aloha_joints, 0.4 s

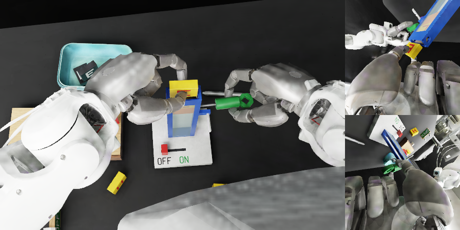R joints 95 -58 -30 110 -74 -25 -15, 414 -95 184, 5 61 -79, -100 8 0, 15, tips -42 -84 194, -42 -109 196, -24 -79 96, -4 -83 91, 16 -88 80. L joints 54 -49 30 113 -84 4 -19, 422 -3 288, -1 -74 -67, 100 -5 3, 13, tips -40 83 193, -41 105 194, -25 76 99, -5 79 94, 14 82 84. Camera 191 54 871, 31 -5 -95, -17 -99 0
[0.943, -0.851, 0.524, 1.966, -1.472, 0.069, -0.335, 0.13, -0.040, 0.083, 0.193, -0.041, 0.105, 0.194, -0.025, 0.076, 0.099, -0.005, 0.079, 0.094, 0.014, 0.082, 0.084, 1.652, -1.019, -0.530, 1.916, -1.290, -0.438, -0.262, 0.16, -0.042, -0.084, 0.194, -0.042, -0.109, 0.196, -0.024, -0.079, 0.096, -0.004, -0.083, 0.091, 0.016, -0.088, 0.080]

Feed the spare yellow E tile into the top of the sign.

[0.932, -0.849, 0.517, 1.960, -1.487, 0.054, -0.329, 0.10, -0.040, 0.083, 0.193, -0.041, 0.105, 0.194, -0.025, 0.076, 0.099, -0.005, 0.079, 0.094, 0.014, 0.082, 0.084, 1.652, -1.019, -0.530, 1.916, -1.290, -0.438, -0.262, 0.10, -0.042, -0.083, 0.194, -0.042, -0.109, 0.196, -0.024, -0.079, 0.096, -0.004, -0.083, 0.091, 0.016, -0.088, 0.080]
